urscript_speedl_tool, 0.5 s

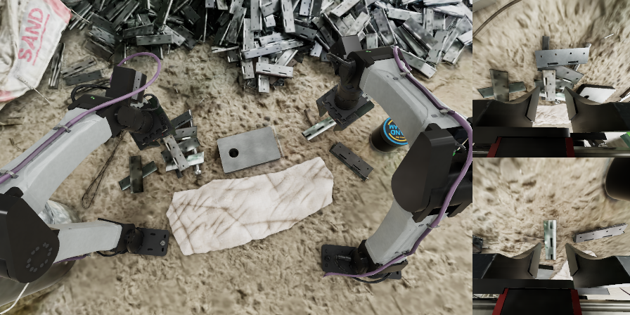R 250 659 304, 22 97 8, 54 -5 -84, 55. L -232 644 253, 6 95 29, 86 -20 47, 55. Camera 716, -4 96 28, 100 4 0

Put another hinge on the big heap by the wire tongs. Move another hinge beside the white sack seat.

speedl(in_tool([-0.011, -0.005, 0.047, 0.00, 0.00, 0.00]), a=5) # right
rq_move(93) # right
speedl(in_tool([-0.012, -0.016, 0.054, 0.01, 0.02, -0.01]), a=5) # left
rq_move(92) # left
